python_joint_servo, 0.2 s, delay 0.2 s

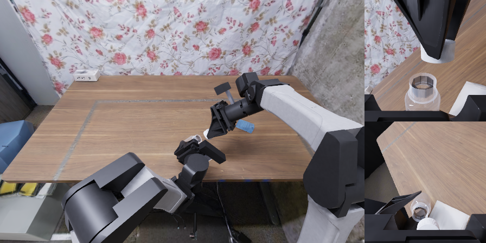R joints 9 114 101 -56 -47 -29, 395 -78 150, 13 75 -64, 77 -49 -41, 33. L joints -47 113 44 59 -41 34, 397 14 78, 99 -10 -13, -16 -74 -65, 42. Camera 11 43 627, 69 -3 -73, -3 -100 1
right.servo_j([0.155, 1.984, 1.758, -0.979, -0.813, -0.514])
right.gripper.move(0.033)
left.servo_j([-0.823, 1.969, 0.764, 1.031, -0.713, 0.596])
left.gripper.move(0.042)

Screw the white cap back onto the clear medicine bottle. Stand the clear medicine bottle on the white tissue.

right.servo_j([0.164, 1.953, 1.698, -0.875, -0.902, -0.525])
right.gripper.move(0.000)
left.servo_j([-0.821, 1.969, 0.768, 1.010, -0.743, 0.635])
left.gripper.move(0.000)
